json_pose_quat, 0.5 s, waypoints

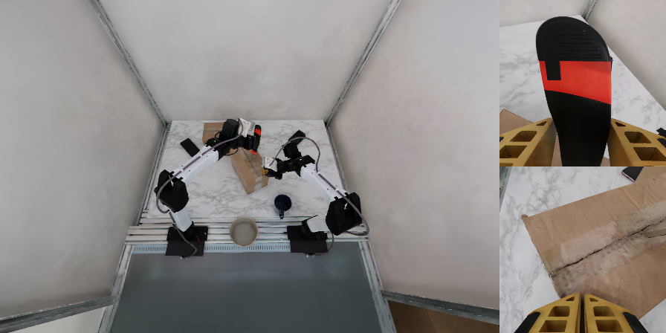R 267 -86 176, 14 73 -67, 99 -6 14, 2. L 402 -42 265, 46 -75 -47, -63 -65 42, 37. Camera -157 1 984, 49 -1 -87, -1 -100 1
{"right": {"position": [0.267, -0.086, 0.176], "rotation": [0.231, -0.645, -0.646, -0.336], "gripper": 0.002}, "left": {"position": [0.402, -0.042, 0.265], "rotation": [0.355, 0.829, -0.222, 0.372], "gripper": 0.037}}

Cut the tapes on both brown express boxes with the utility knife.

{"right": {"position": [0.267, -0.083, 0.161], "rotation": [0.232, -0.649, -0.643, -0.333], "gripper": 0.000}, "left": {"position": [0.400, -0.037, 0.261], "rotation": [0.360, 0.820, -0.227, 0.383], "gripper": 0.000}}
